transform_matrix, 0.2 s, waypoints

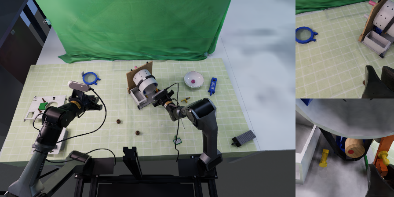R 414 -73 39, 84 40 -37, 51 -81 30, 16. L 227 223 285, 68 -25 -69, -31 -95 4, 15. Camera -136 -10 934, 49 0 -87, 1 -100 0
right matrix: 0.178 0.512 0.840 0.414 0.438 -0.806 0.398 -0.073 0.881 0.297 -0.368 0.039; gripper: 0.016
left matrix: 0.665 -0.308 0.681 0.227 -0.188 -0.951 -0.247 0.223 0.723 0.036 -0.690 0.285; gripper: 0.015

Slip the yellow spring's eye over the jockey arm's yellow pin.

right matrix: 0.177 0.505 0.845 0.397 0.433 -0.810 0.394 -0.081 0.884 0.296 -0.362 0.049; gripper: 0.014
left matrix: 0.665 -0.308 0.681 0.227 -0.187 -0.951 -0.247 0.223 0.723 0.036 -0.690 0.285; gripper: 0.014
